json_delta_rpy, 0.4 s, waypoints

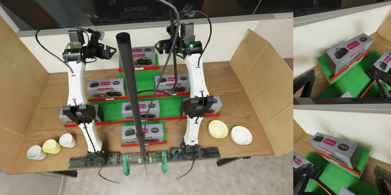R 505 -145 431, 71 53 -46, 49 -84 -22, 92. L 503 157 432, 68 -60 -42, -61 -78 13, 91. Camera -188 -26 972, 54 -1 -84, -6 -100 -3

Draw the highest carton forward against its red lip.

{"right": {"position": {"x": 11.2, "y": -12.7, "z": -14.0}, "rotation": {"roll": -1.8, "pitch": 0.8, "yaw": -2.0}}, "left": {"position": {"x": 10.7, "y": 11.4, "z": -14.0}, "rotation": {"roll": 1.4, "pitch": 0.8, "yaw": 1.3}}}
